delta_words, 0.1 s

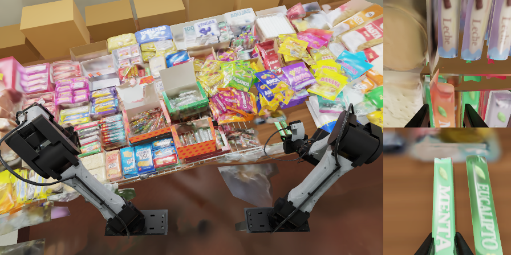R 408 908 401, -20 68 70, 96 1 26, 16. L -478 820 314, 12 99 -9, -30 12 95, 29. Camera 922, -2 89 45, 100 2 0

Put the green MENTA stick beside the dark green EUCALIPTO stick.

R left 2 down 3 cw 1 close 16 L right 7 down 11 near 5 tipnear 1 tipright 1 close 1
